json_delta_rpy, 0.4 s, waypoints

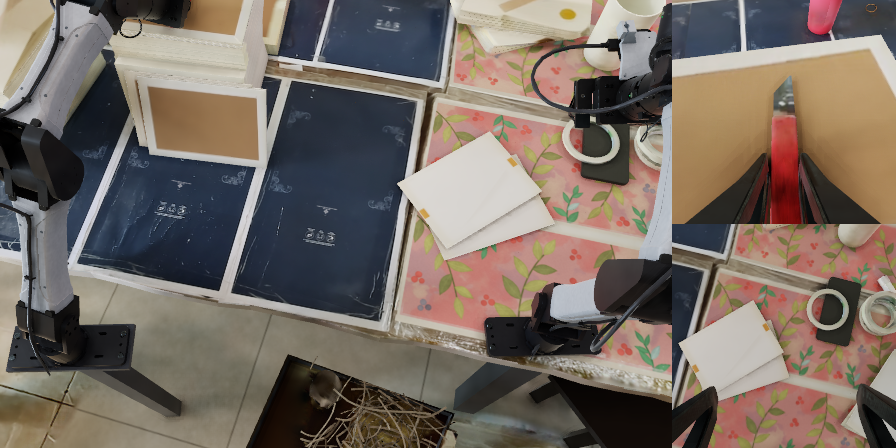R 272 -462 307, 48 -1 -88, 1 -100 2, 98. L 548 219 257, 68 -24 -70, -34 -94 -1, 24. Camera -256 -29 1026, 43 -2 -90, -3 -100 1

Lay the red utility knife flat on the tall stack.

{"right": {"position": {"x": 0.0, "y": 0.0, "z": 0.1}}, "left": {"position": {"x": -6.3, "y": -0.2, "z": 12.1}, "rotation": {"roll": -0.5, "pitch": -0.6, "yaw": -0.1}, "grip": 0.46}}
